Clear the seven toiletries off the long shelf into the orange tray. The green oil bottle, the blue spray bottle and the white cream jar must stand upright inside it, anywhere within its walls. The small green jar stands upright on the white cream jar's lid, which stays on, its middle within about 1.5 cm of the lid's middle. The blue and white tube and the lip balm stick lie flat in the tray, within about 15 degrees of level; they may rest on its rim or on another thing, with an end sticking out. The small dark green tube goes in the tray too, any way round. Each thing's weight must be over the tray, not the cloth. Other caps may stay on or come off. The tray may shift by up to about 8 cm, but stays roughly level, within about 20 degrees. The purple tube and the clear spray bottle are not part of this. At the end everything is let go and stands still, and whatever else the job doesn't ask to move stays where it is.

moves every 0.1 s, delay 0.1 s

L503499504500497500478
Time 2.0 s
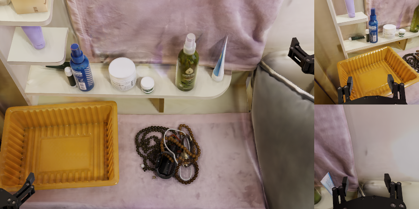C561 R574643365489526596599500511071e581671235 L433679316526529592596503472070e429649178

L506499507500493500478
L516496518500488499485
L523495527500484499500
L534491537502483498500
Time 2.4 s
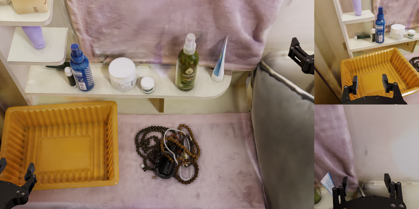C561 R574643365489526596599500511071e581671235 L436680321512531594599503486050e434654180

L538490543502483498500
L541489547502484498500
L540489548502485498500
Re500500500 L527492530502492498500e518516537
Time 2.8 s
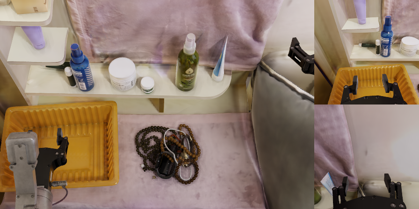C561 R574643365489526596599500511071e581671235 L448678337488530594599503512050e448667196

L527492529501491498500e517512540
Re500500500 L514498519500493500500e508507528
Re500500500 L514494511e498503516
L513498519500492500500
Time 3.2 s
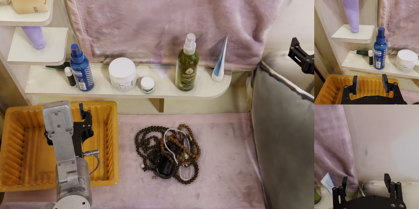C561 R574643365489526596599500511071e581671235 L456676347478530593597501522050e455673210

Re500500500 L514497519500492500500e512505530
Re500500500 L515494512e496502519
L511497517500492501500
Re500500500 L512498516500493501500e512501527
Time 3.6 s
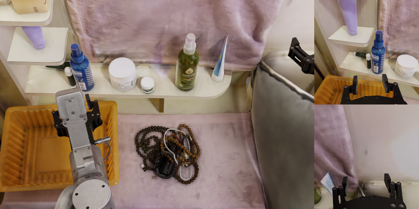C561 R574643365489526596599500511071e581671235 L459676352469530590595501532050e456674219

Re500500500 L513495510e497500517
L511497516501492500500
Re500500500 L512497516501492500500e513498528
L519495519501491499500e518495536
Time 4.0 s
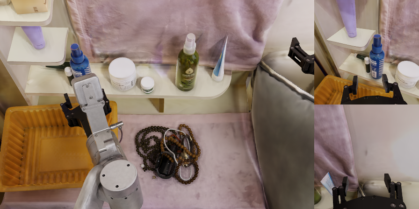C561 R574643365489526596599500511071e581671235 L464675358460530587591501541050e461674228

Re500500500 L505498511500492501500e506496525
Re500500500 L509496507e498497515
L507498510500493500500
Re500500500 L506498510500493500500e509494522
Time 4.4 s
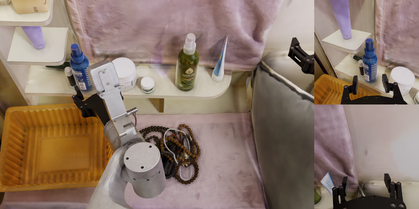C561 R574643365489526596599500511071e581671235 L467675362452530582587501550050e464672238

L509497511501492499500
Re500500500 L501498506501493500500e504494517
Re500500500 L504498503e497496512
L501498505500494501500
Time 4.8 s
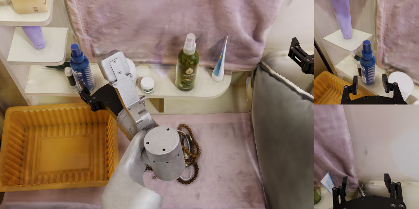C561 R574643365489526596599500511071e581671235 L469674365445531577581500558050e468669246

L500499507500492501500
Re500500500 L503498506500496499500e505494512
L498500503500497500500
L498499502
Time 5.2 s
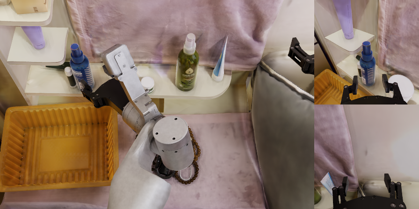C561 R574643365489526596599500511071e581671235 L469675366439531573577500564050e470667251

hold
hold
hold
L496502505
L491504509
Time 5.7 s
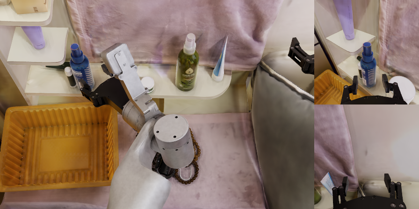C561 R574643365489526596599500511071e581671235 L468675367438530572576501565050e470667252

L486506513
L484507515
L485507516
L486505514
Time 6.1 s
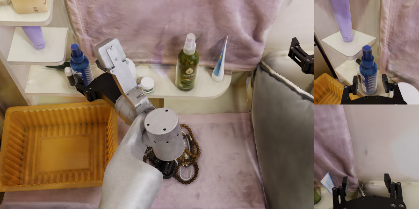C561 R574643365489526596599500511071e581671235 L464677372438530572576501565050e468666255

L490503509
L492503507
L493503507
L492503507
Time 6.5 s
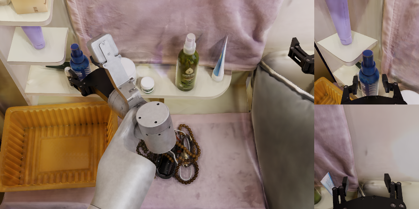C561 R574643365489526596599500511071e581671235 L461679376438530572576501565050e467665257

L495501504
L497501502500499499460
L498500501500499499460e495499503
L499500500500500500461e495499503
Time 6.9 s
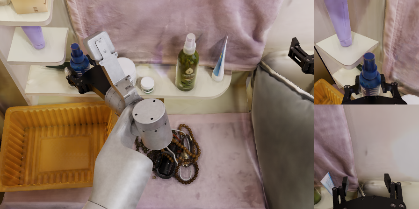C561 R574643365489526596599500511071e581671235 L459679377438531572576500565040e466664258

L500500500500501501461
L500500500500500500461
L499495500
L500489500
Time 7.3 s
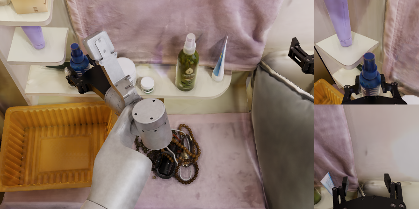C561 R574643365489526596599500511071e581671235 L459679377438531572576500565040e465664259

L500490501
L499495501
hold
hold
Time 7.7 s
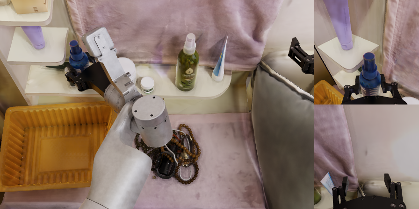C561 R574643365489526596599500511071e581671235 L459677377438531572576500565040e465664259

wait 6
L503497491
L506494483
L498499469500504500490
L488503459500508500490
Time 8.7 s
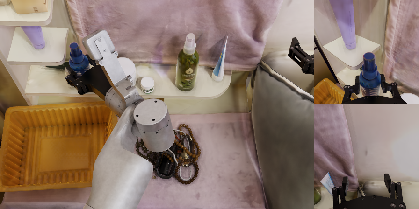C561 R574643365489526596599500511071e581671235 L460674373438530573576500565040e463666255

L470516458499511500490
L460523464500514500490
L451530472500512501490e448503443
L451534478499511501490e455495451
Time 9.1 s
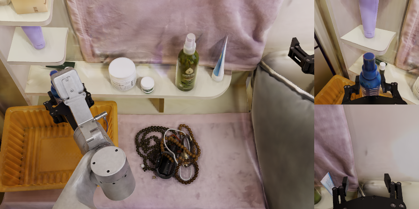C561 R574643365489526596599500511071e581671235 L449680359452530583586499550040e445671235

L456536485499510501490
L460535489499509502490
L472531492499508501490
L479527494499507501490
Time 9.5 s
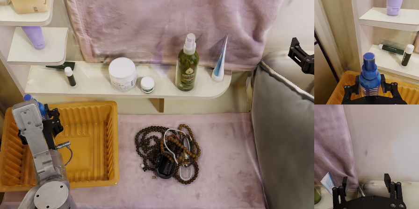C561 R574643365489526596599500511071e581671235 L434693354465530589593499536040e431668221

L488520497499504501490
L492515498
L498508499
L500506499
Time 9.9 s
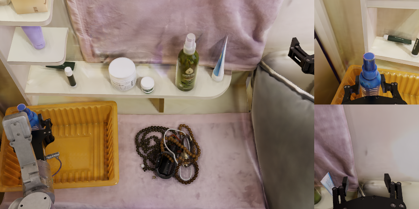C561 R574643365489526596599500511071e581671235 L430700353469531590595501532040e426666219

L501504500
L500505500
L500504500
L501504500
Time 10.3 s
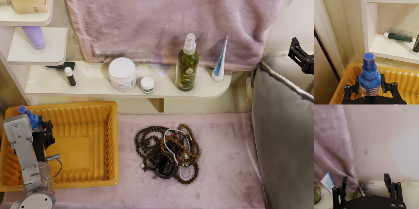C561 R574643365489526596599500511071e581671235 L430702353469531590595501532040e427666219

L501504500
L501505500
L501504499
L501504499
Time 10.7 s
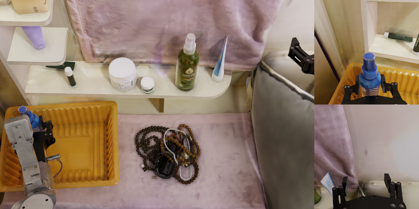C561 R574643365489526596599500511071e581671235 L430702353469530590595500532040e427666219

L501504499
L501504499
L501504499
L501504499
L501503499
L501503498
L501503498499500499517
L500503499500500499517
L500503499500500500515
L499497501
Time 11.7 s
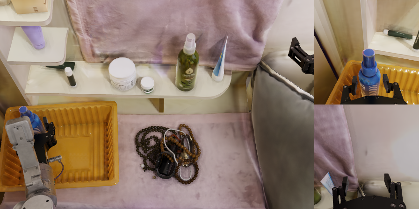C561 R574643365489526596599500511071e581671235 L430704353470531590595500532054e427666219

L499497501
L499497501
L499498501
L501492494
L503486488
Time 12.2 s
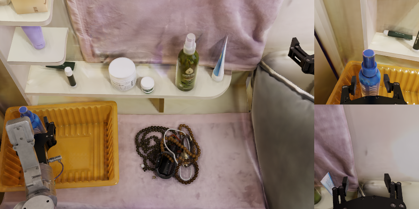C561 R574643365489526596599500511071e581671235 L430703353470530590595500532056e427666218

L513480481501505500500
L522476478502511500500
L533476493503514500500
L539478509503515501500
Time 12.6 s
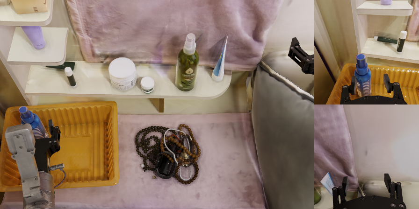C561 R574643365489526596599500511071e581671235 L437694347479528594597499522056e423663213

L535482527504515501468
L526486537504514501468
L513492534504512500478
L506496527503512500494
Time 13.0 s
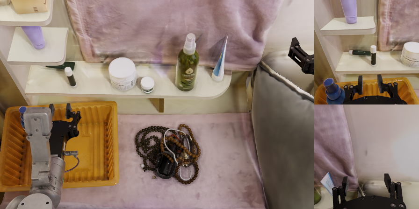C561 R574643365489526596599500511071e581671235 L450688357499523597600499501027e421662220

L501501518502508501500
L499501513502504501500e502501509
L501502506e504502504
L499500502
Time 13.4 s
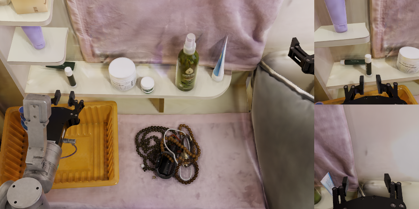C561 R574643365489526596599500511071e581671235 L451688364509520598600500491024e420662225

hold
hold
L500501510
L501503518
L503504523
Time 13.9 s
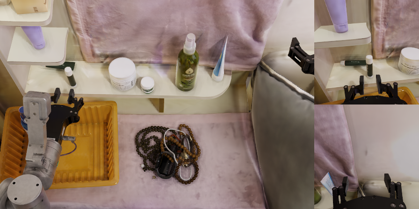C561 R574643365489526596599500511071e581671235 L451688366509520598600500491024e421662227

L503504521
L503502517
L503502513
L502502512
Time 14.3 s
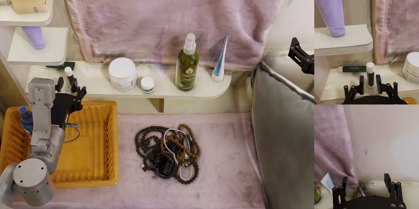C561 R574643365489526596599500511071e581671235 L452689374508520598600500491024e424663234

L502502510
L502502508
L502502504500500500476
L501501501500500500476
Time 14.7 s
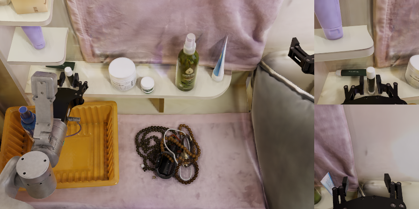C561 R574643365489526596599500511071e581671235 L452690377508520598600500491019e426664237

L501500500500500500486
L501500500500500500487
L501500500500500500487
L501495500
L501489500
L499491500
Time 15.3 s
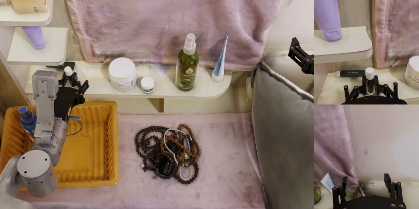C561 R574643365489526596599500511071e581671235 L453689377509520598600500491014e426664238

L498497500
hold
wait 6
L499499497496501501490
L499497494493502502490
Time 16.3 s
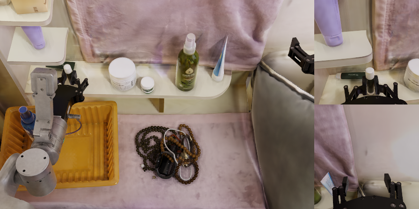C561 R574643365489526596599500511071e581671235 L452688377509521597600500491014e425663237

L499495488490503505490
L500499483486503506490
L500503479484504506490
L501505476483504506490
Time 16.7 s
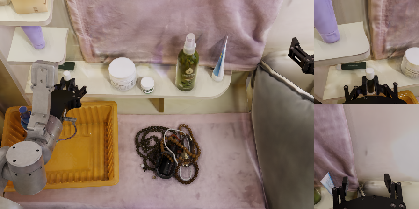C561 R574643365489526596599500511071e581671235 L452689371510539591599504487014e419660236

L500510474483504507490
L501512473484504507490
L499515473483504507490
L499516473483504506490
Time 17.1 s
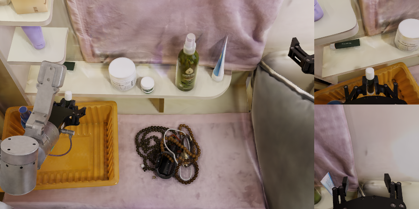C561 R574643365489526596599500511071e581671235 L452695360510563577598509480014e415657236

L497517474483504507490
L497519474483505507490
L496519477483505506490
L494520478483504506490
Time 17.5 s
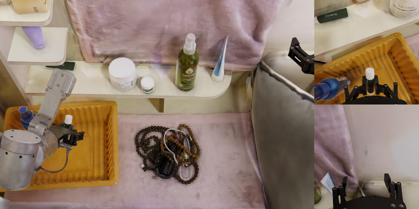C561 R574643365489526596599500511071e581671235 L451703348508581558595511471014e413654239

L492518480483504507490
L491518482483504507490e475458532
L482514487484504509490
L482513490483504509490
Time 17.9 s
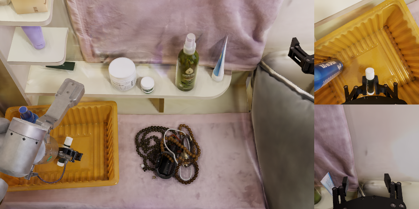C561 R574643365489526596599500511071e581671235 L449712339504594534593510463014e408644249

L484511493483504508490e497450545
L482508497484504509490
L484505500485504509490
L490504501485504507490
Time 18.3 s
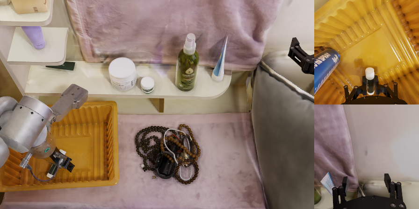C561 R574643365489526596599500511071e581671235 L443718334496600509590507456014e407627265

L492501504490503506490
L493500505494502505490
L497503501497502502490
L498503501
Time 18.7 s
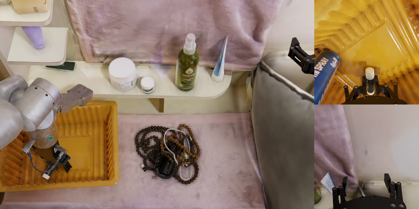C561 R574643365489526596599500511071e581671235 L441720334490599495588506452014e415616277

L499504501e505490506
L500504500e506487508
L497500502
L498500501
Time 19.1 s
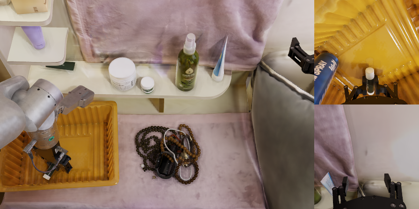C561 R574643365489526596599500511071e581671235 L441721334490599495587506452014e416613279

hold
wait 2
L500500500500500500515
L500500500500500500515
L500500500500500500512
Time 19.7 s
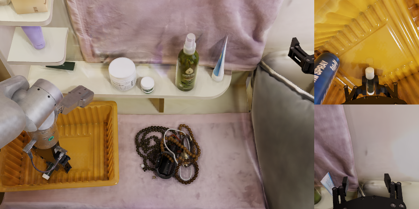C561 R574643365489526596599500511071e581671235 L441721334490599495587507451020e417613279

hold
hold
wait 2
L500490500
L501481501
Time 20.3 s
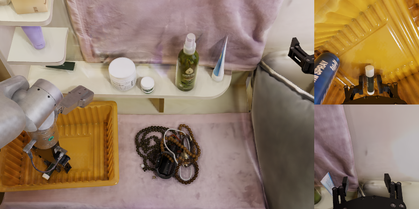C561 R574643365489526596599500511071e581671235 L441721334490599495587507451027e416612279

L507474503505496499500
L513473504510492498500e485481491
L525474505513490497500e490480494
L531473509514489499500
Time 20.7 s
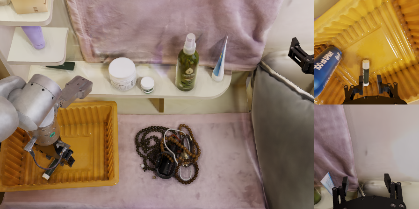C561 R574643365489526596599500511071e581671235 L445711335491600503591509460027e413608277

L540473512513489498500
L544473516513490497500
L544472522514490497540
L542472525514490497540e514508510
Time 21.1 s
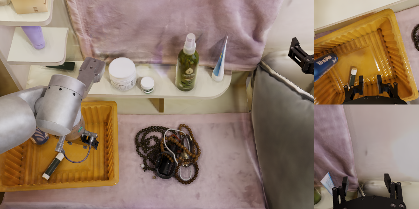C561 R574643365489526596599500511071e581671235 L460701341491597521597513478033e414604278

L538471528514489497532e515511510
L536474527513489496513
L530475528513489497500
L526475528513489498500
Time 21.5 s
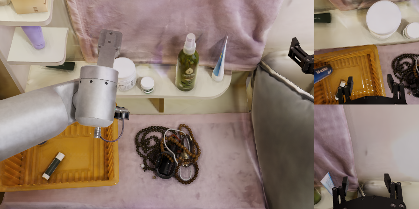C561 R574643365489526596599500511071e581671235 L474689353489591539599513497070e420606283

L522478526514489497500
L520480525514489497500e517511508
L516487519513489498500e516513507
L516492514513489497500
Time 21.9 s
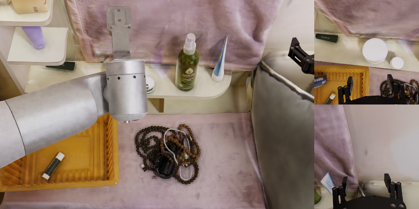C561 R574643365489526596599500511071e581671235 L482680364484582555598509516070e427608287

L512497510512490497500
L509500507511491498500
L504504503507494499500
L502506501503497499500
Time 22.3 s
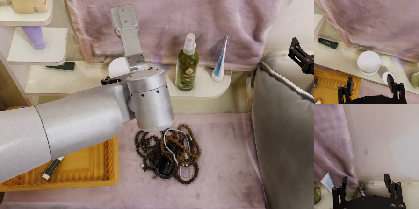C561 R574643365489526596599500511071e581671235 L486678369478572566595501531070e433611289

L499504501e504495502
L500502500e503493502
L500498502
hold
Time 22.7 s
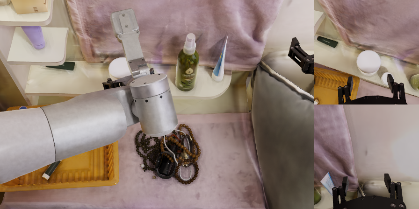C561 R574643365489526596599500511071e581671235 L486679369477571566594500533070e434611289

hold
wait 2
L498507506
L496514511
L493519514
